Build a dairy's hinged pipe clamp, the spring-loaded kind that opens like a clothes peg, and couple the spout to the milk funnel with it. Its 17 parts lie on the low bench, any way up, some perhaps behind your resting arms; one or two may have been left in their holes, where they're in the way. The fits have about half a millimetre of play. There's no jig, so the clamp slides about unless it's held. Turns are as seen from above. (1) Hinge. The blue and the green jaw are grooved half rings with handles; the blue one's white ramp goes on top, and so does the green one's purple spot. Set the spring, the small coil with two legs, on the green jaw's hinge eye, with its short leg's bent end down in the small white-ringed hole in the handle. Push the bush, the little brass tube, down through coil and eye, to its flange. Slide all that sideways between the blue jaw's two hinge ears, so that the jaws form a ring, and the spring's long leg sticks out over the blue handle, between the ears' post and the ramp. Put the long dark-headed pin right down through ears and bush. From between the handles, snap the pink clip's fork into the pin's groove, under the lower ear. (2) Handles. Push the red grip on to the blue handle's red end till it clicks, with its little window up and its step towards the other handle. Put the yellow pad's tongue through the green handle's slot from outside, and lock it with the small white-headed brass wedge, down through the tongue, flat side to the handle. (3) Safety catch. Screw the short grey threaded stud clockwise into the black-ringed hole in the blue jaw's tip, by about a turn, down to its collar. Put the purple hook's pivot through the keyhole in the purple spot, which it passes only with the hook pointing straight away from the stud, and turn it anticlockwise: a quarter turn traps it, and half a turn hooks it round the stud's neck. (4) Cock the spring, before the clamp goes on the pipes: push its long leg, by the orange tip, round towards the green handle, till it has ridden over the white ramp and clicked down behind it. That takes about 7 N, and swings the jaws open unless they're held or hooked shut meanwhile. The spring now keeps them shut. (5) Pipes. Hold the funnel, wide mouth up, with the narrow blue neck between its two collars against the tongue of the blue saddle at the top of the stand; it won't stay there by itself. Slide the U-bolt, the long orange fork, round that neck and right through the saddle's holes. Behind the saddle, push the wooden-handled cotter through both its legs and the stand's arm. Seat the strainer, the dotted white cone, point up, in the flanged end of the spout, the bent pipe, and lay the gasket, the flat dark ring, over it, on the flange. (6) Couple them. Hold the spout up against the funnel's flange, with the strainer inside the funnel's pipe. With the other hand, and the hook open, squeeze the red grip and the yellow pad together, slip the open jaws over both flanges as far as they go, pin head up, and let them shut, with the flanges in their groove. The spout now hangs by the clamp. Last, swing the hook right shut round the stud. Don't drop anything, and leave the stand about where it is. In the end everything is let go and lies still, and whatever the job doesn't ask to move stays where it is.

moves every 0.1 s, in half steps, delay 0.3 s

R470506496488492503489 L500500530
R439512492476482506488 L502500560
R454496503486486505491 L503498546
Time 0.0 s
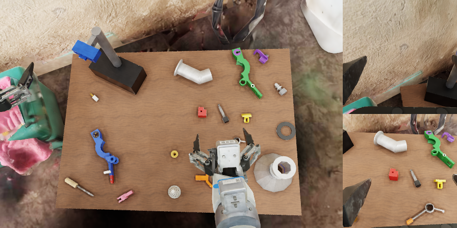C574 R505690293493561579599498510101e525612149 L398651326518527594598500481102e367628168

R454496503486488503486 L503500546e478522552
R437510492476482506488 L502506560e475528568
R422502500474478508485e540540559 L501502544
R426502501474480506491e639518618 L501502514
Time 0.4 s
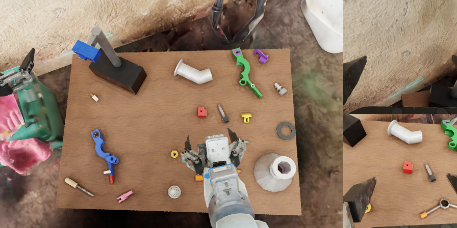C574 R497692291485570570598502519088e530615154 L399651335518527594598499482102e367632175

R452498503486486503495 L502504500
R452506495490484497500e610494610
R431510491486486499500 Le486496503
R429508495488482499500 Le484496503
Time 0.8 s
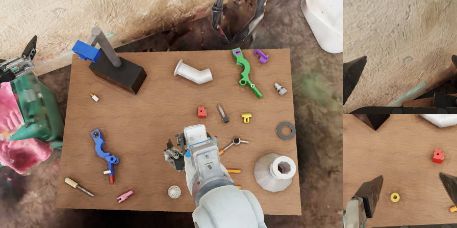C574 R483694290473580554595512530073e546620173 L399650340518527595598500481102e364635181

R429510495490484499470
R431512495492488495470e518520613
R429512493494488494479e504524606
R427510495494488494494
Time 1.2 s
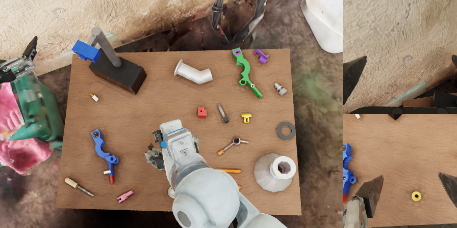C574 R469696289470585543592514536056e558622195 L399651340518527594598500481102e363634182

R427512495491490493500
R427510495493488492500e470528610
R429510495491490489500e457526621
R429512495489492483500
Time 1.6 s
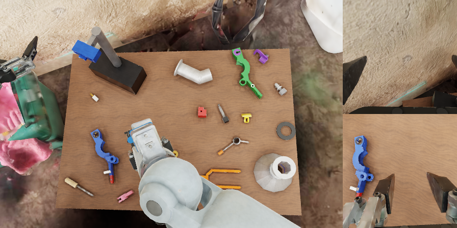C574 R456698287471588537590513541043e556627213 L399651340518527594598500481102e363634182

R430508501491490483500
R434510497489492485500e423518600
R446512500491494485500
R454510503493494486500 Le490496503
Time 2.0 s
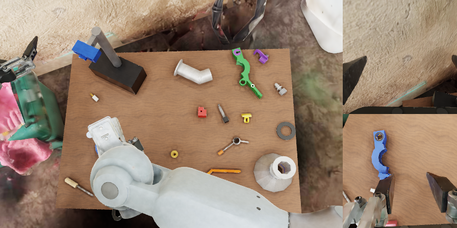C574 R440701285479594526589507546043e543633236 L399651340518527594598500481102e362634182

R464510499493496488500e448498562 Le490496503
R474506502495498490500e462488563
R482508505497498492500
R488512503
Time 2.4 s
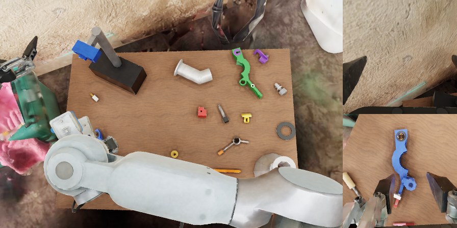C574 R431702284486597520588503548043e531635249 L399651340518527594598500481102e362634182

R490514501498498496500e489480541
R490514499e490472553
R493510509500498496500
R494512500
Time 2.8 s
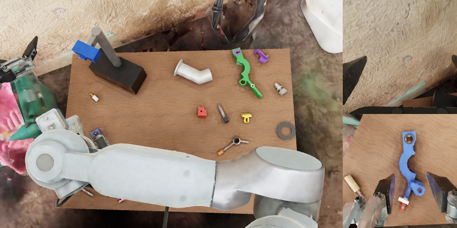C574 R428704284489598517587501549043e526634256 L399651340518527594598500481102e361634182

R494510500498498496500e487478539
R496506500e493476539
R501500508
hold
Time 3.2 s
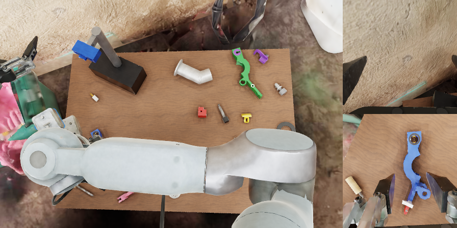C574 R427706284490598516587501550043e524630262 L399651340518527594598500481102e361634182

hold
hold
hold
R498522502500502500485
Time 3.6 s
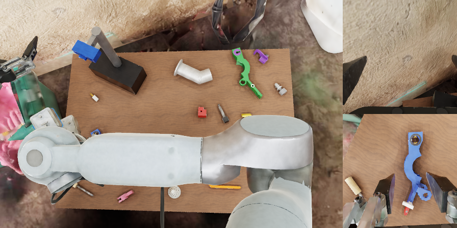C574 R427706284491598516587500550043e523629265 L399651340518527594598500481102e361634182

R496536504500502500485
R500540502500502498489e494484525
R500530502e493474537
R503522508
R502520506
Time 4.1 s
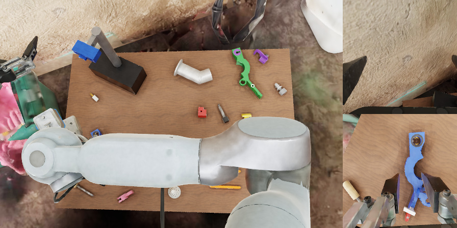C574 R426712284491598516587500549028e522628267 L399651340518527594598500481102e361634182

R500518504e494480525
R500516502e494474530
R503514508
R502516504
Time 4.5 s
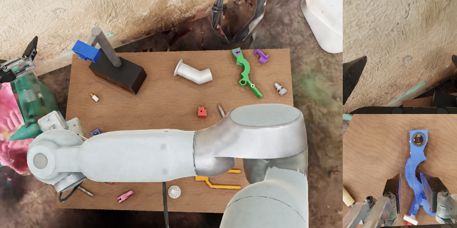C574 R426716284491598516588500548028e521625270 L399651340518527594598500481102e361634182

R500510502
R498506502e495484516
R498506500e495482520
R502502506
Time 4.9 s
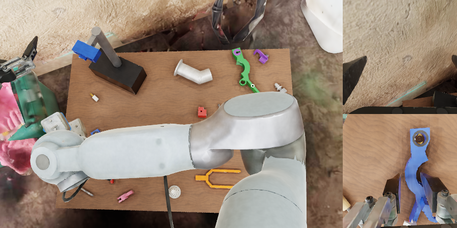C574 R426718285491598516587500549028e520623274 L399651340518527594598500481102e361634182

hold
R500500502500500500473
R500500502500500502473
R500500502500500500484
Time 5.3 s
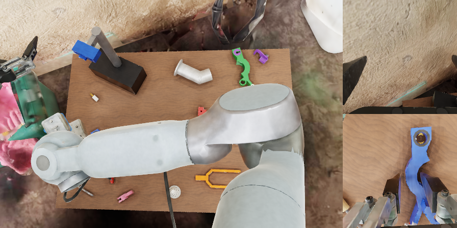C574 R426719285492598516587499549023e519621275 L399651340518527594598500481102e361634182

R502500502500500500486
R500500502500500500486
R500500502500500500486
hold
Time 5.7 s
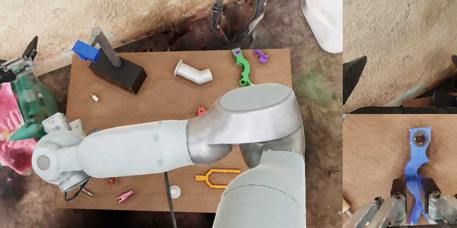C574 R425719285491598516587500549015e520620276 L399651340518527594598500481102e361634182

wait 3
R507484514500492500490
R514468523500484500490
R523474542500472500490
R526488550500464500490e520428551
R536498558502464496490e514416557
R541498563502462496490
R546500553502464496490
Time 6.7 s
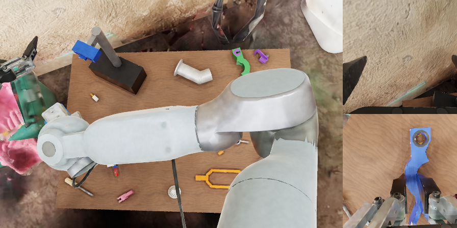C574 R429715293487598512574501567015e524611282 L399651340518527594598500481102e361634182

R551502546502464496490
R552502526500464498490e505408540
R562500524502462498490e508410533
R560500502502462498490
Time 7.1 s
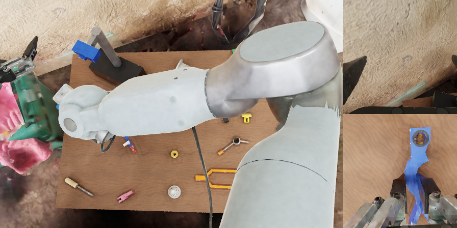C574 R435715301486599508556501583015e527598289 L399651340518527594598500481102e361634182

R555500480500462498490
R543500461498462500490e499438516
R537500459500468502490e487438519
R528500468502476500490
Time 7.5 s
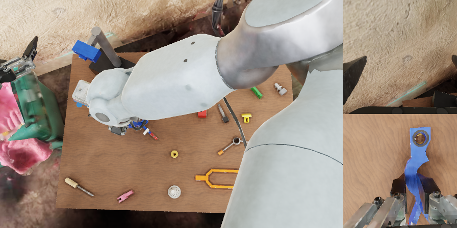C574 R447715301484599504528500596015e529582295 L399651340518527594598500481102e361634182

R522504470500480500490
R514504473500482502490e481472511
R516504475500484500490e477472512
R515504479500486498490
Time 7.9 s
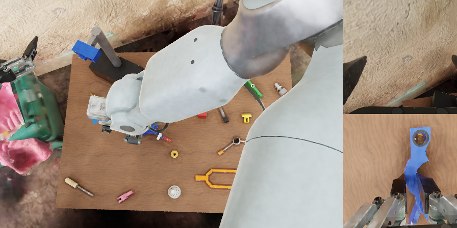C574 R452716295482598502512500599015e527574297 L399651340518527594598500481102e361634182

R511504483498490500490
R503502488498494502490
R502506494
R502510494e486500505
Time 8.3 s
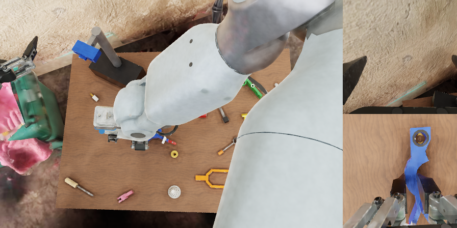C574 R454716292482598501504500600015e525571298 L399651340518527594598500481102e361634182

R502516496e484504505
R502512498
R500506500
R500502494
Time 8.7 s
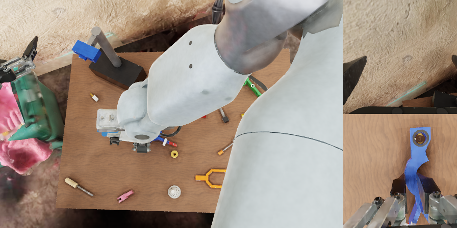C574 R454718292482598500503500600015e524571298 L399651340518527594598500481102e361634182

R500502496
R498502496
R498502496
R498500496
R500500496
R500500496
R498500496
R498502494
R500502494
R500500496
R498500496
R498500496500498500514
R500500496500498500509
R500500496500498500507
R500500496
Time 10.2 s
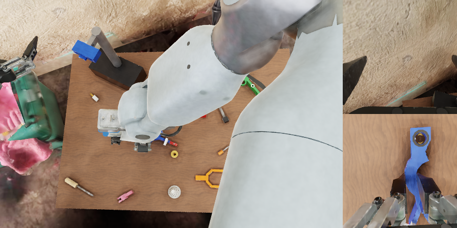C574 R454719292482598500503500600020e523572299 L399651340518527594598500481102e361634182

R500500496
R500500496
R504474496
R506448498500502500500
R537434515500518500509
R564434529500530500509
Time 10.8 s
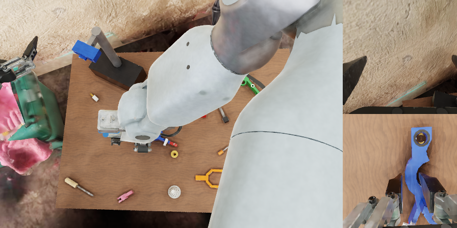C574 R455716291482598500502500600024e527568298 L399651340518527594598500481102e361634182

R575460535500528498507
R566484529500524500500e541464481
R568494525500524500500e533470482
R547496519502514498500
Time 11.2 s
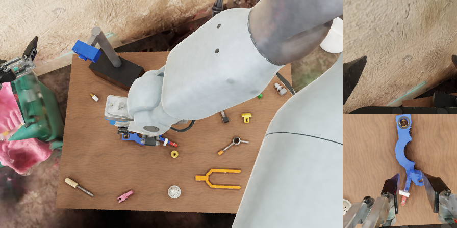C574 R467706297483598503520500598032e536560294 L399651340518527594598500481102e361634182

R543498519500514500500
R554500520500518502500
R572502531500522500500
R546502521500514498500e517488489
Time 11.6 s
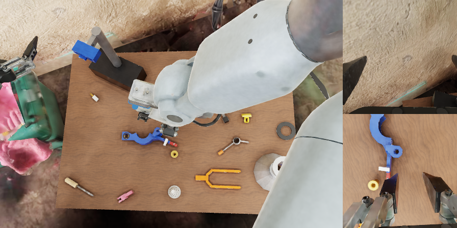C574 R475705300483598505530501595033e542556291 L399651340518527594598500481102e361634182

R546500523502516498505
R556498526502520500505
R572500531500524500500
R544500523500514500500
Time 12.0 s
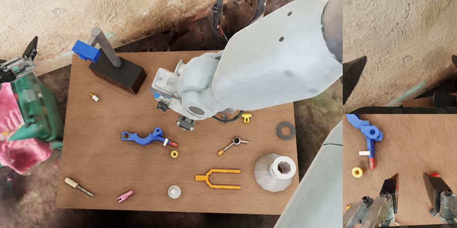C574 R486705304484598507541500591034e548554287 L399651340518527594598500481102e361634182

R546500523502514500500
R556500526500520500500
R575502533500524500500
R546500523502514500500
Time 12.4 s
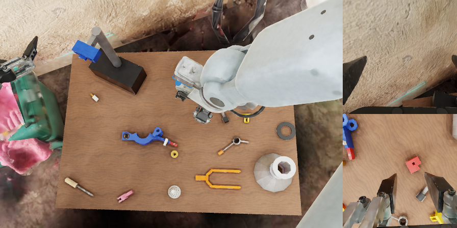C574 R497705309485598509551500586037e554553283 L399651340518527594598500481102e361634182

R548500521502514500505
R556500524500520500505
R575500533500524498500
R548500523502514500500
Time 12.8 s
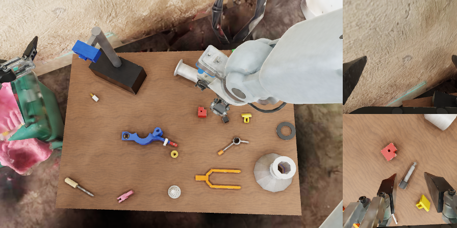C574 R507705313486598511561500579039e559553279 L399651340518527594598500481102e361634182

R546500523502514500500
R548500521500516500500
R554500524500516498500
R543500519500514500500
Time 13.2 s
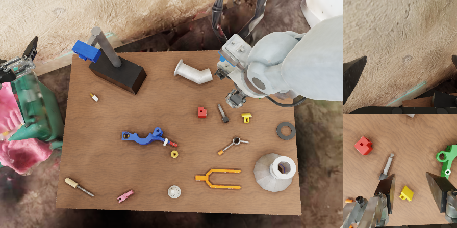C574 R518705317487598513571500571042e563553275 L399651340518527594598500481102e361634182

R535500516502512500500
R521500509502506500500
R515504507500504500500
R515508507500506500500
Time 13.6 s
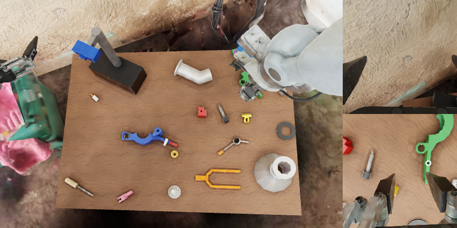C574 R527705321489598514577500564042e565553273 L399651340518527594598500481102e361634182

R517510509500506500500
R513510507
R513510509502504500500
R511510507502506500500
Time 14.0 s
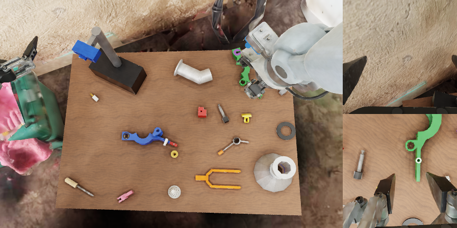C574 R530706322489598514579500561042e565554272 L399651340518527594598500481102e361634182

R508508505
R506504506
R502502504
hold
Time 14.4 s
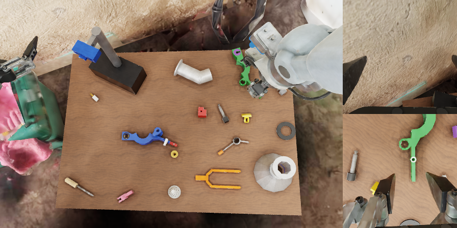C574 R532708323490598515580499559042e565555272 L399651340518527594598500481102e361634182

hold
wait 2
R500518504500502500477
R500534506500502500477
R502538504498500500484
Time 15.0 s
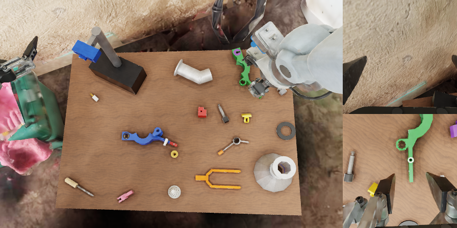C574 R532709324489598515581500559039e565557273 L399651340518527594598500481102e361634182

R502528504
R502522504
R498518502
R498518500
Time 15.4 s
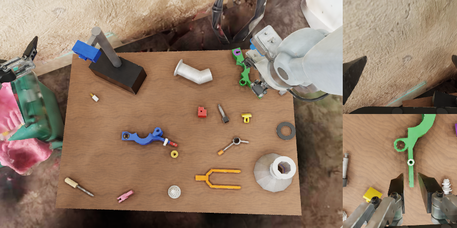C574 R532715325489598515581500558020e563560275 L399651340518527594598500481102e361634182

R498516502
R498514502
R498514502e502516498
R498510502e502514498
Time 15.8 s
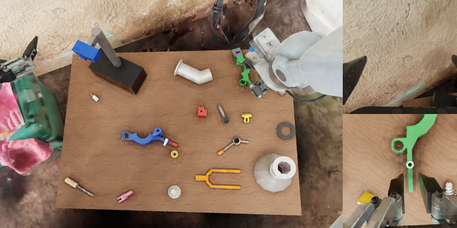C574 R532718325489598515581500558020e562563276 L399651340518527594598500481102e361634182

R500508500
hold
hold
R498500500500498500481
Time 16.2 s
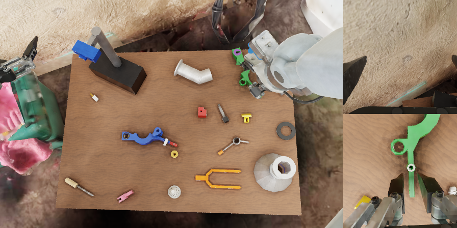C574 R532720325489598515581500558020e562565276 L399651340518527594598500481102e361634182

R498500500500498500481
R500500500500500500490
hold
hold
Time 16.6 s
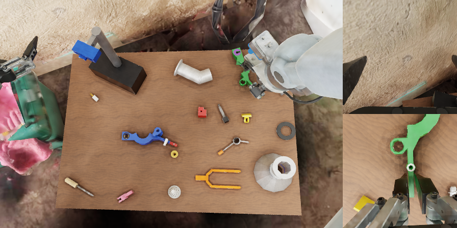C574 R532720325489598515581500559006e562565276 L399651340518527594598500481102e361634182

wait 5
R494470496500492498496
R486440495500486498496
R465428492500476500496
R451432485500466500496
R438456476500464500496
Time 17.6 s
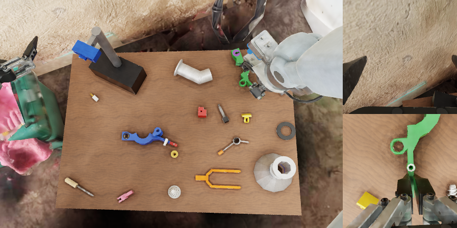C574 R530713325489598514577500564006e562560276 L399651340518527594598500481102e361634182

R430476475498466500496e485482513
R448490478498476500496e489494511
R447494484500478500496
R436498481500472500496
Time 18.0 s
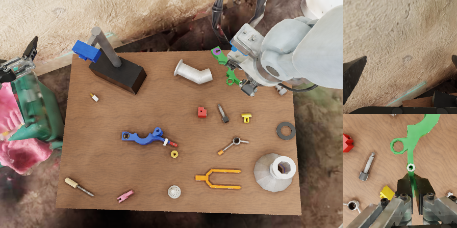C574 R520706321487599511561499579006e561553277 L399651340518527594598500481102e361634182

R440498480500474500496
R440498478500476500496
R434498477498472500496
R440498478498474500496
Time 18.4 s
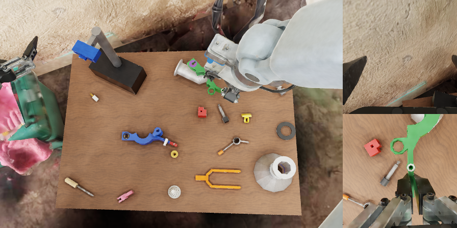C574 R507705318486599508545499589006e555552282 L399651340518527594598500481102e361634182

R442504478500474500496
R436508475500470500496
R444506478498476502496
R453520481498476502496e471520520
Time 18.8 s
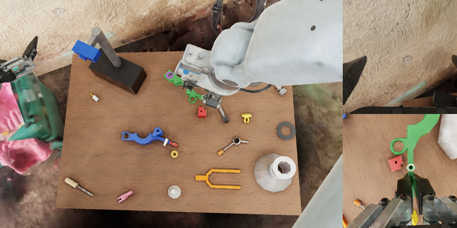C574 R497705315485599506530499595006e550553286 L399651340518527594598500481102e361634182

R457532483500472500496
R461530485500478502496
R475528492500484502496
R488530497500486500496
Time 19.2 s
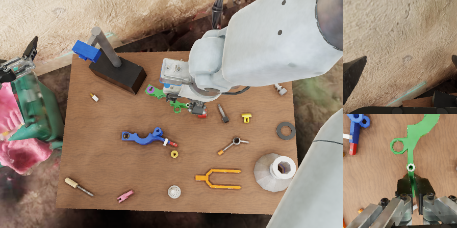C574 R485710310483599502509500600006e542556291 L399651340518527594598500481102e361634182

R490530495500488500496
R494526496500492500496
R496520496500494500496
R498516498500494500496
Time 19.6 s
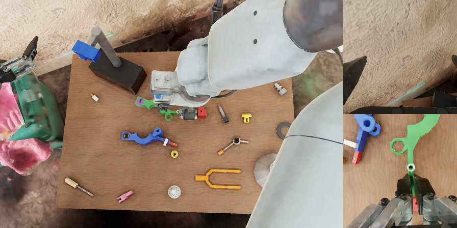C574 R481714309482598501501500600006e538560294 L399651340518527594598500481102e361634182

R500510496
R502512498
R502514498
R502516500
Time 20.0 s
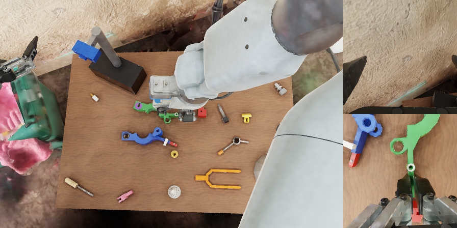C574 R480717309482598500498500600006e536563295 L399651340518527594598500481102e361634182

R500510500
R500506500
Re506506498
Re508506497
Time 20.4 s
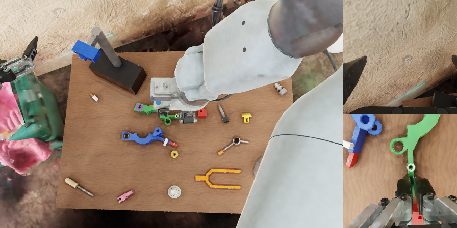C574 R480720309482598500498500600006e535564295 L399651340518527594598500481102e361634182

hold
hold
hold
R502500500500498498514
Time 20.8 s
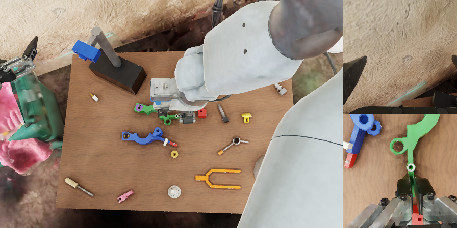C574 R480720309482598500497500600006e536565295 L399651340518527594598500481102e361634182

R502500500500498498509
R502500500500498500506
hold
hold
hold
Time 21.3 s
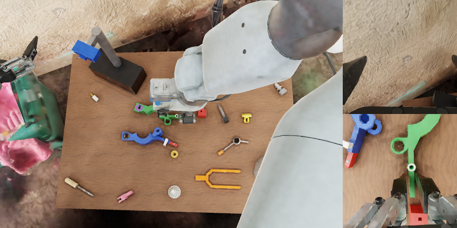C574 R480720309482598500496500600014e536565295 L399651340518527594598500481102e361634182

R506474500
R510450499500502498500
R533456488499506492514
R554474470497508488514
R563486461495510486510e535482481
